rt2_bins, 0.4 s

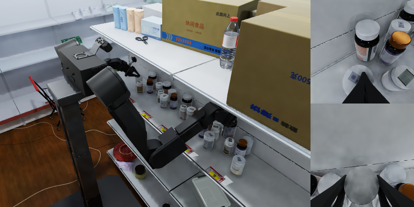R 541 -408 154, 80 -10 -59, -13 -99 0, 49. L 480 352 95, 69 -45 -56, -56 -83 -2, 0. Camera -298 -921 870, 49 67 -56, 81 -59 0

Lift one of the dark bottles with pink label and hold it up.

0 128 128 128 128 128 128 237 128 129 139 128 128 128 255
